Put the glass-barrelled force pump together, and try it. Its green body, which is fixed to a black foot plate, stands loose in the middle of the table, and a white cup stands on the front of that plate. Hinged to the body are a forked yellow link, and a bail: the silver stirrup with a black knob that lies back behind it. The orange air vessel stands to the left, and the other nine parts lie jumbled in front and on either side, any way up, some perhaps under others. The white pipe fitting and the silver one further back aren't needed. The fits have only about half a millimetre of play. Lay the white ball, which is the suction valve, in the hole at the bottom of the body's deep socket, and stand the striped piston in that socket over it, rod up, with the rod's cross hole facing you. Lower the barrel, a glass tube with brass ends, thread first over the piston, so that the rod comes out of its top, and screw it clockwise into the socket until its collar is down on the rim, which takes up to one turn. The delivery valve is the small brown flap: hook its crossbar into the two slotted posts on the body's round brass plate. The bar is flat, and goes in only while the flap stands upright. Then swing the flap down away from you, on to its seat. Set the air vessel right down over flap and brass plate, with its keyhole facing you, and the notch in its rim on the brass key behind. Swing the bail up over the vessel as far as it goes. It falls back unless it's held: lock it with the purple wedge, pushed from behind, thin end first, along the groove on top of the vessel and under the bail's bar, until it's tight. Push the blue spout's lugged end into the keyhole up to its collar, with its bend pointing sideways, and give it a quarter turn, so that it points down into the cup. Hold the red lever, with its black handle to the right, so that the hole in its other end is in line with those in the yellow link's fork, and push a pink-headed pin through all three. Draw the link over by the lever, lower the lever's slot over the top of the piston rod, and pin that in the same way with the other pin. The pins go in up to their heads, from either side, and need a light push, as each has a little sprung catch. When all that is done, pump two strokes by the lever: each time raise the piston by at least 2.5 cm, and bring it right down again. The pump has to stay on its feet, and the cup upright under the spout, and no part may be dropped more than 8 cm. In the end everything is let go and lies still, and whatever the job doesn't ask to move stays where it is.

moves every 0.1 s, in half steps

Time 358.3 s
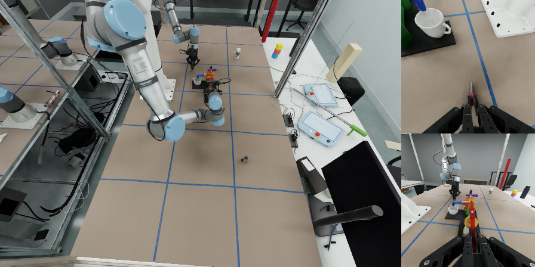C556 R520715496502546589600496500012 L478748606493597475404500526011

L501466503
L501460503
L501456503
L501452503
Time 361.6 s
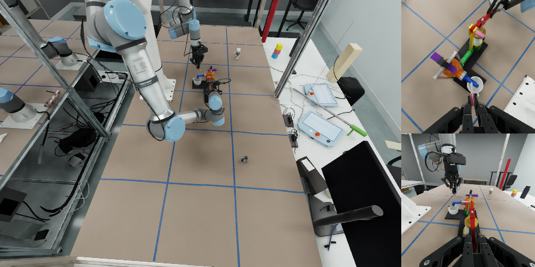C556 R520715496502546589600496500012 L492713559510599488421500439011

L499498496
hold
hold
hold
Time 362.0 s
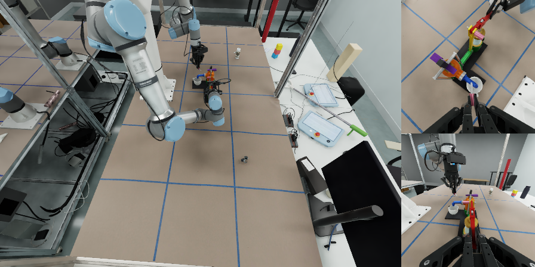C556 R520715496502546589600496500012 L492713558510599488421500439011

hold
L503502497501498498490
L508506484501490498490
L515512463501478498490
L524516439501464498490
L533520414501450496490
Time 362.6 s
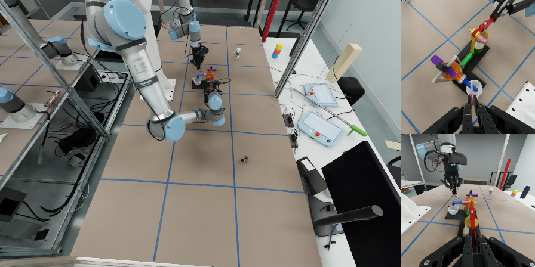C556 R520715496502546589600496500012 L494714554511599489426501433011

L539520391501436496490
L542516371500426494490
L545510357499420491490
L544502348497416490490
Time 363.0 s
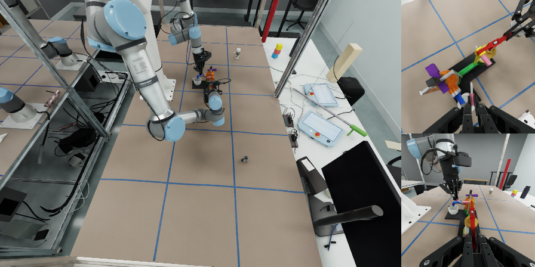C556 R520715496502546589600496500012 L499716540516598493449502414011

L541494345496416488490
L535484349496420488490
L530478358493424489490
L524474375493434489490
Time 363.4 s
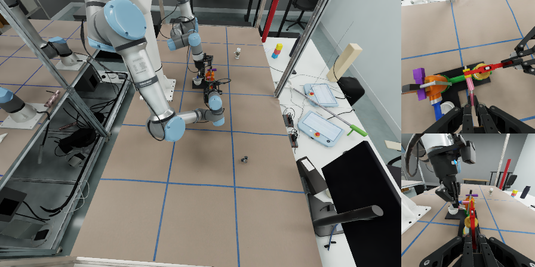C556 R520715496502546589600496500012 L503715522522597498480502402011

L518474396494444492490
L513478422496460492490
L507484450498474495490
L504490470499486497490
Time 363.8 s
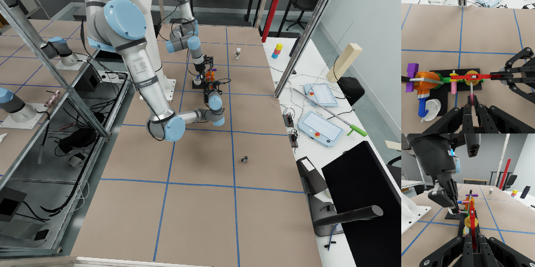C556 R520715496502546589600496500012 L505712511526597501499501400011

L503496486499492497490
L500498494
hold
hold
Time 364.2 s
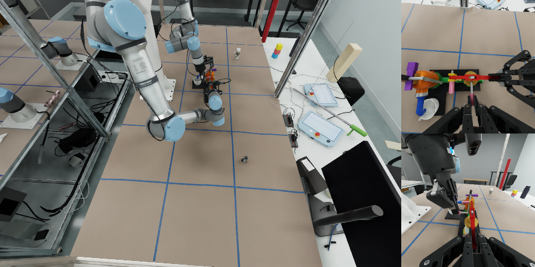C556 R520715496502546589600496500012 L506712510526596501502500400011

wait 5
L504500499
R500500500499500502490 L507498498
L513498498
L518498498
L522500499
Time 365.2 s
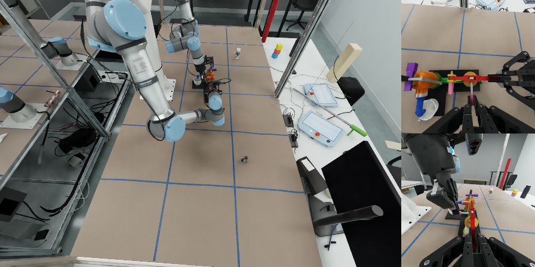C556 R519715497501546589600496500012 L506712510527596501502500400011

L522500499
L519500500
L519500500
L519498500
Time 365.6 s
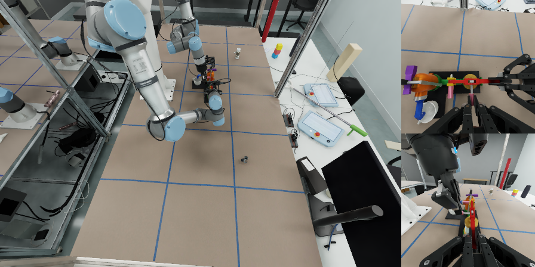C556 R519715496501546589600497501012 L508712510526596501502501400011

L519498500
L517498500
L517500500
L517500500
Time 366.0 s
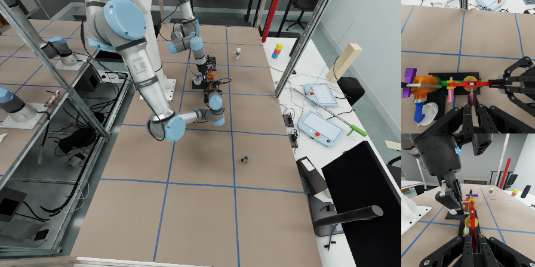C556 R519715496501546589600497501012 L510712510526596501502500400011

L515500501
L513500500
L513500500
L513500500
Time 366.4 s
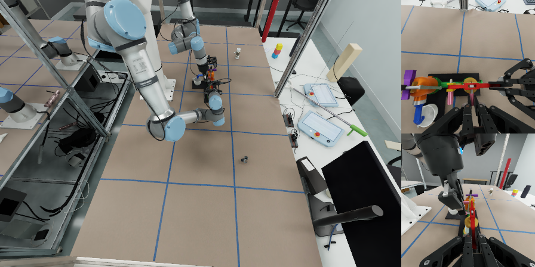C556 R520715496501546589600497501012 L511712510527596501502500400011

L513500500
L511500500
L511500500
L511500500
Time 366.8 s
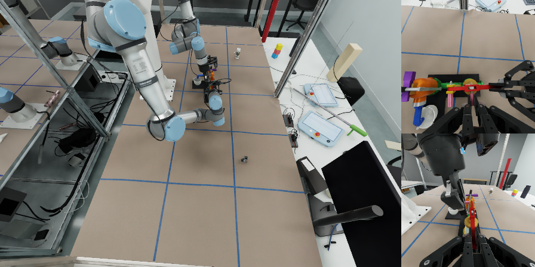C556 R520715496501546589600496501012 L512712510527596501502500400011

L511500500
L511498500
L511498500
L508498501
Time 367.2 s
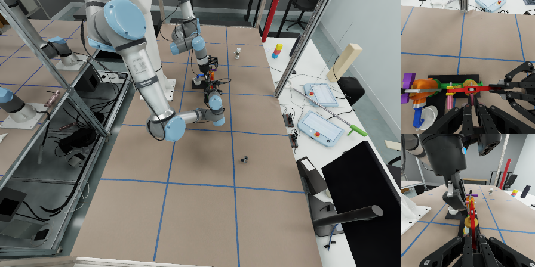C556 R520715496501546589600496500012 L513712510527596501502501400011

L506500500
L504500499
L504500499
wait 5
L502498501500500500515
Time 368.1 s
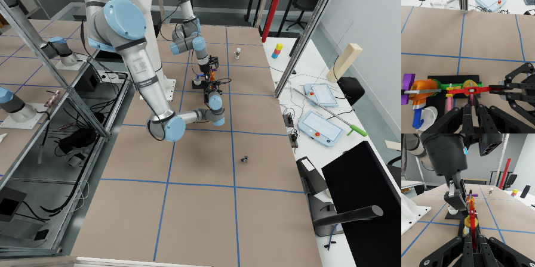C556 R520715496501546589600496500012 L514712510526596501502500400011

L502498501500500500515
L502498501500500500515
L502498501500500500515
L500500500500500500508
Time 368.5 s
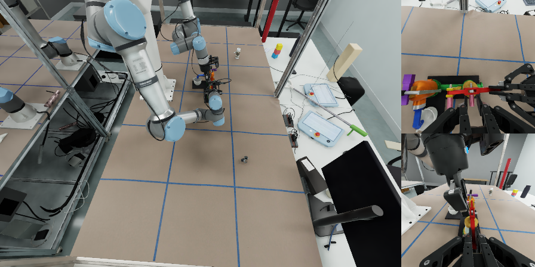C556 R520715496501546589600496500012 L514711510526596501502500400026

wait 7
L496490501
L493478502
L491466501
L489460500
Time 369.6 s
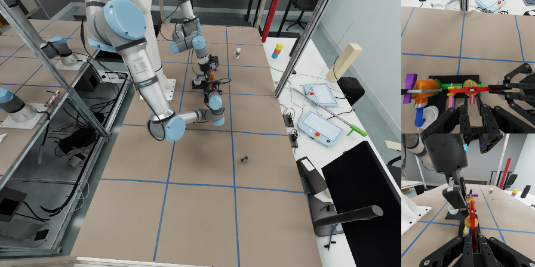C556 R519715496501546589600497501012 L513710510526596501502501400026

L489460507
L490460516
L492460523
L492462527
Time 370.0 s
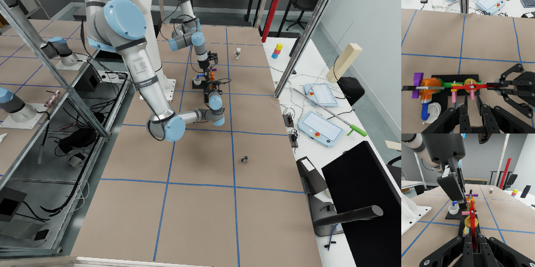C556 R519715496501546589600497501012 L512705511526597501502500400026

L494464534
L496464535
L498470529
R500494500496500501490 L497472531
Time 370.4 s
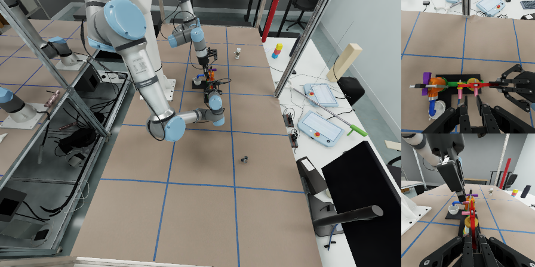C556 R519715496501546589600497501012 L511701515526597501502500400026

R501492498491500501490 L499472533
R501488498487500500490 L498470535
R499486496484500498490 L498468540
R501484498484500498490 L498468540
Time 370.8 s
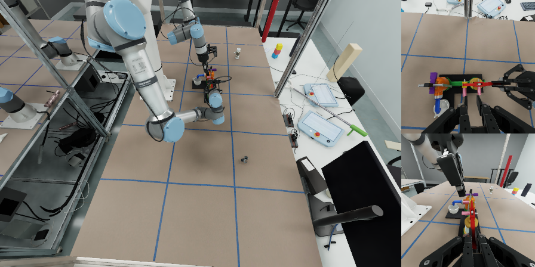C556 R519714496501550587600497501012 L510697519526597501502500400026

R501482498481500500490 L498468542
R501484498484500498490 L497472537
R501484498483500500490 L497472537
R501484498484500498490 L497472537
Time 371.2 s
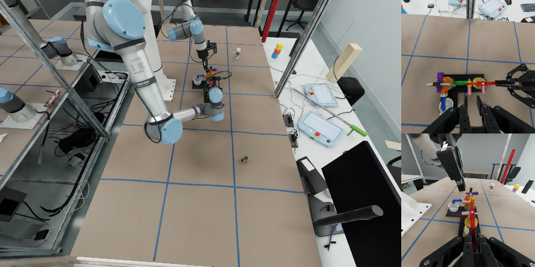C556 R519712496501556583600496501012 L510694523526597501502500400026

R501484498483500500490 L497470537
R501482498483500500490 L497468539
R501482498481500500490 L498468540
R501482498481500500490 L498468542
